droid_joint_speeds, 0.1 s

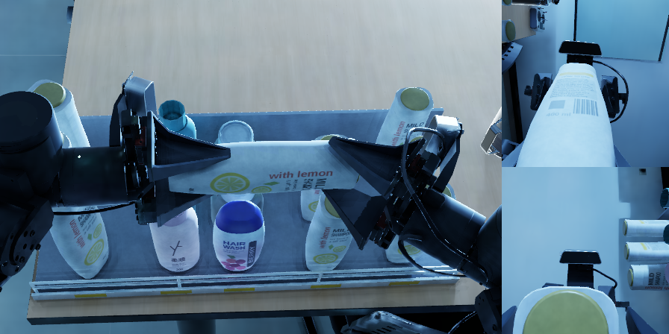R joints 11 66 48 22 -43 93, 331 -109 338, 56 83 2, -1 2 -100, 68. L joints -23 89 72 13 63 -85, 326 9 343, 9 -100 -2, 1 -2 100, 51. Camera 5 1 872, 52 -4 -85, -1 -100 4

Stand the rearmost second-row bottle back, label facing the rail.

[0.00, 0.00, -0.01, 0.01, 0.01, 0.00, 0.71, 0.01, 0.02, -0.01, 0.01, 0.00, 0.00, 0.88]
